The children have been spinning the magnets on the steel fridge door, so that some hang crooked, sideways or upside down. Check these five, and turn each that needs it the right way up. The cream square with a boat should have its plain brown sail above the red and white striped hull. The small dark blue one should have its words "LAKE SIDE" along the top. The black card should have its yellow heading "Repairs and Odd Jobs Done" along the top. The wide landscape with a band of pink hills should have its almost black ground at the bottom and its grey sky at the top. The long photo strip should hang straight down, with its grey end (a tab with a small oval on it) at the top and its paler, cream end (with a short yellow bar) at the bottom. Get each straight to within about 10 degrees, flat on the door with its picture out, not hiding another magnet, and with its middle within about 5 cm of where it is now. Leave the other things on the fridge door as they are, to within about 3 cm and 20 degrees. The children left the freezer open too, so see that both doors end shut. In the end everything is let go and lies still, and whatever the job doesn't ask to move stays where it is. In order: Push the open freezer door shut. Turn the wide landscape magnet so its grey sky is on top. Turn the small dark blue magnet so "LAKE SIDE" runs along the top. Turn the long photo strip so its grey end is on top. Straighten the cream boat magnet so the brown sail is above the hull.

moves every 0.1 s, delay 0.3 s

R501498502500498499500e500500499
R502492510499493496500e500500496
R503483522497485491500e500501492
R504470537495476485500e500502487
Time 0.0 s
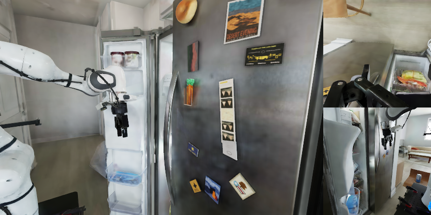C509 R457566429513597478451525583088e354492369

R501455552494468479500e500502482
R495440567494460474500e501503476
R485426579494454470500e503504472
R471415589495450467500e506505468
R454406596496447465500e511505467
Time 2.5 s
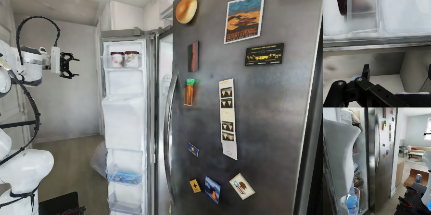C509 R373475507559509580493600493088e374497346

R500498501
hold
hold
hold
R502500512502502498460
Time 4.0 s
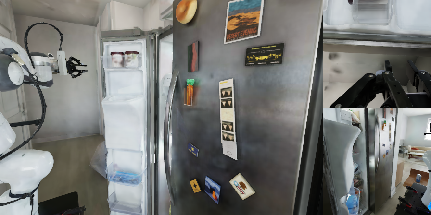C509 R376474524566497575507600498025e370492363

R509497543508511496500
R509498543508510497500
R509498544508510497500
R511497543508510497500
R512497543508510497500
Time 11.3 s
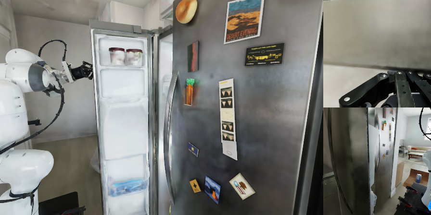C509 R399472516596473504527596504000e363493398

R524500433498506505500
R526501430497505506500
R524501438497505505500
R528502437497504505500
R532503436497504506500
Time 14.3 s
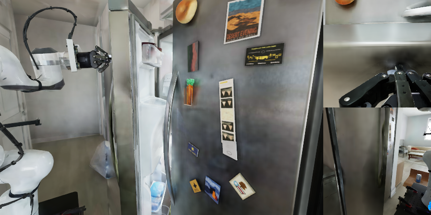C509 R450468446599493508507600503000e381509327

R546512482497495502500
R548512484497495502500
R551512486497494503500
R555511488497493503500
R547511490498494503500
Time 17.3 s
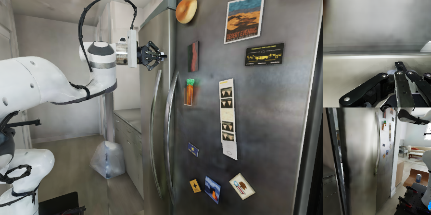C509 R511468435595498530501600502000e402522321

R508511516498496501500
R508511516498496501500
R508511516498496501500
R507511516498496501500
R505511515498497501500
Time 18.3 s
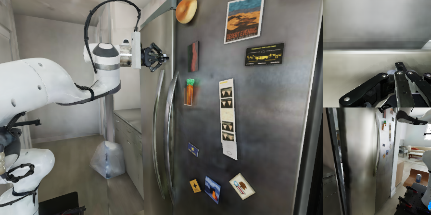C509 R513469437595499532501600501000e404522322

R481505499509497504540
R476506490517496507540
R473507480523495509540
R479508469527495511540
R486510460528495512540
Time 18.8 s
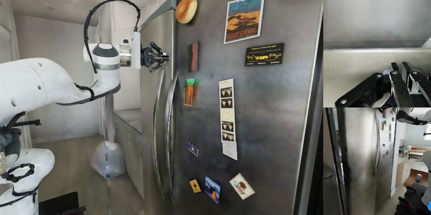C509 R512469438595499533500600504015e404523322

R494512459529495513540
R498511461529494513540
R501511465529494513532
R504511468529494512524
R505510470529494512515
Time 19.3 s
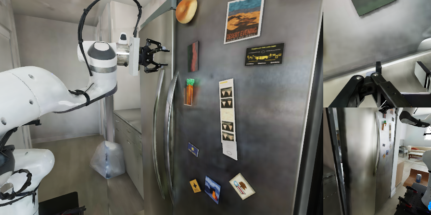C509 R512469427593499536487592537064e405532316

R506509471529493513506
R507506471529493513500
R508504471529493513500
R510503472530493513500
R510503474530493513500e503524493
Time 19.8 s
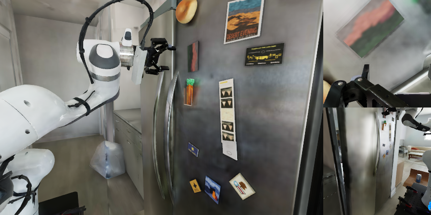C509 R518473415592501539473572563088e407542311

R513502477529493513500e503518495
R515501478529494513500
R517499484527495513500
R516498492525495512500
R513497498521494510500e507501504
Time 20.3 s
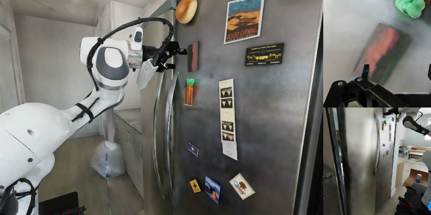C509 R526475406590501544460542581088e410549310

R509496503516495507500e505496504
R506495502512497505500
R504494502508498504500
R502493503507499503500
R502492504506499503500e496486502
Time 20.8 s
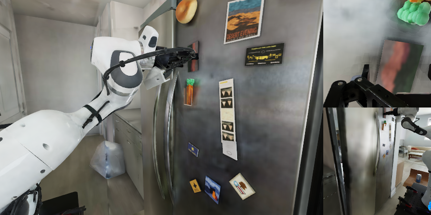C509 R534476404588501548453519586088e414551312

R502493503505499502500e496485502
R502493502505499502500
R500493500504500502500
R497493500503500502500
R495493499503500502500
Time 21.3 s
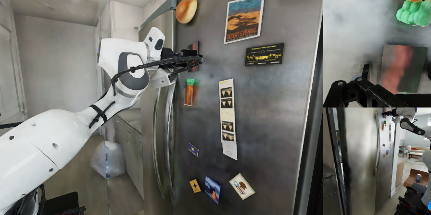C509 R537476406587500549451514586088e415550314

R495494499503500502500
R495494499503500502500
R495494499
R495495499
R495495499
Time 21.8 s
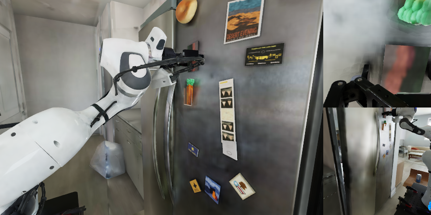C509 R538476406587500549452513587088e416549314

R495496498
R496498497
R496499496
R497500497
R497501498
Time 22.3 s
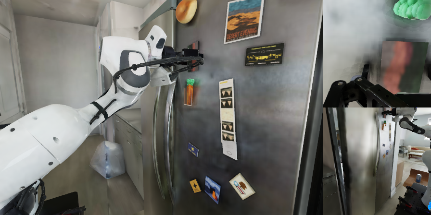C509 R538475407587500549451510587088e415547314

R497502500
R497503502
R498502502
R498502501
hold
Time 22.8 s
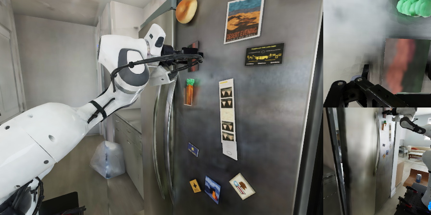C509 R537474406588500548452510587088e414546314

hold
hold
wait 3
R498496503501499500460
R497491506502499501460
R497491505502499501460
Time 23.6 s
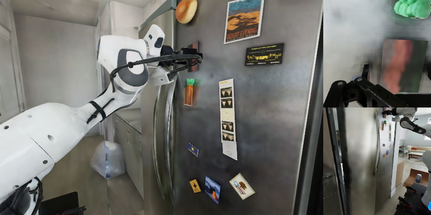C509 R537474406587500549452510587088e414546314

R499493505502500501460
R501496504501500501460
R502497504500500501460
R503498504500500500460
R503498504500500500460
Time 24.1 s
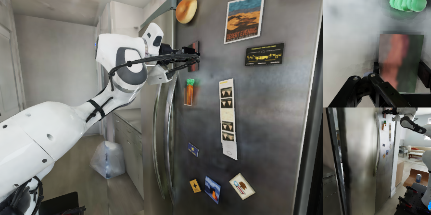C509 R535473406587500549451508587061e414546314

R503498504
R503498504
R503498504
R503498504
R503498504
R503498504
R496498500
R491498498
R487498495
R487498494
R489499491493501497490
R491501489487501494490
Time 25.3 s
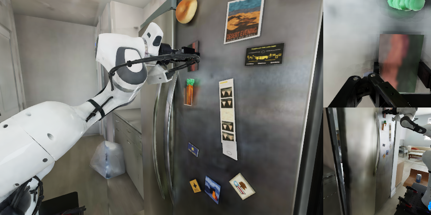C509 R535472407587500550451508587061e414546314

R493503489473501486490
R495505489462501480490
R496505490455502475490
R496504491451502473490
R496504493450501472490
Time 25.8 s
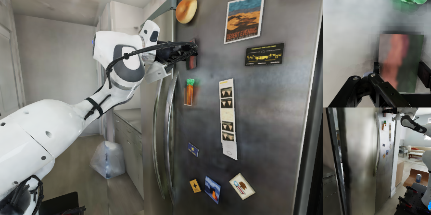C509 R533471407587499550452524584061e413546314

R497504494449501472490
R498504494449502471490e479480496
R499505493448502471490
R500506493456502476490
R501506493463502480490
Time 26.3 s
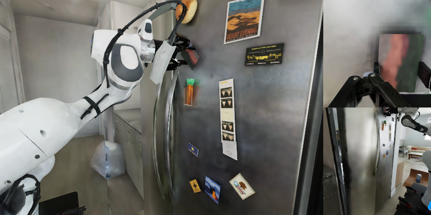C509 R532470406586499550470579553061e412545313

R501505493472502485490
R502506494479501488490
R503505494486501493490
R504505494491501495490
R505504494495501497490
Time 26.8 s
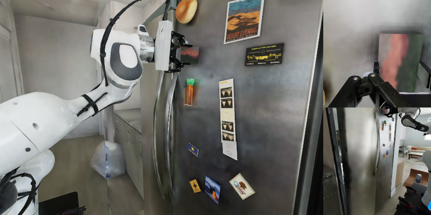C509 R532470407587499550496600508061e409541313

R506504494496501498490
R507503494497502498490
R508502495497501498490
R509501495497501498490
R509500496498501498490
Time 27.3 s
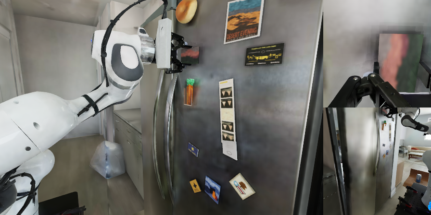C509 R532471407586500550498600503061e409541313

R509500497
R509499497
R508499497
R507498496
R505498495
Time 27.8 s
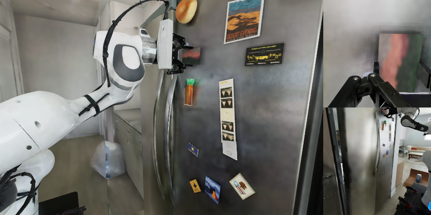C509 R534472408587501550498600502061e409540314

R504497494
R504497494
R504497494
R504497494
R504497494
R504498494
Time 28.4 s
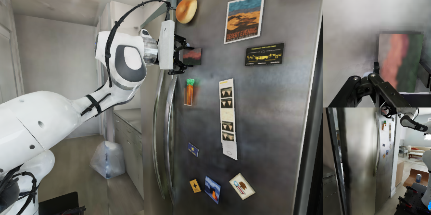C509 R534472408586500550499600502061e410540314

R504498494
R503498494498502499527
R502498493498502499527
R492498487499502499527
R481501482499501500521
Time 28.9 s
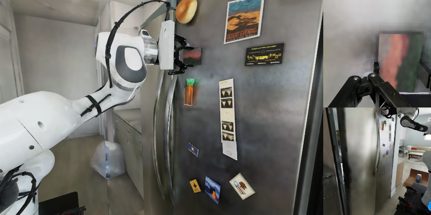C509 R534472408586500550499600502061e409540314

R471510480500501501512
R464518479
R465530483
R469539487502499503500
R476546493504498503500
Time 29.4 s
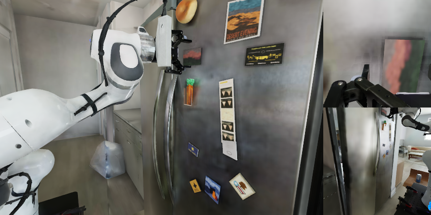C509 R531471403588499548501600500088e405540311

R482548497504497502500
R486550499504498501500
R488549500505498501500
R488548500505498501500
R488546500505498501500e486524488
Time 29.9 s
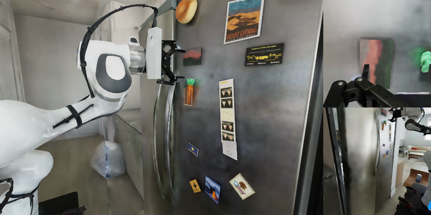C509 R527484399588501548499600500088e396543306

R487545499505498500500e484521489
R487545498504499500500
R488544498504500501500
R487543500504499501500
R487542501505499501500e488522491
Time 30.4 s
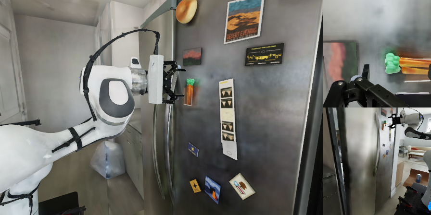C509 R527500398587501549498600502088e394549303

R487542501505498500500e489522492
R488542501505499500500
R488542500505499500500
R487540501505499500500e491527492
R487539502506498500500e492528493
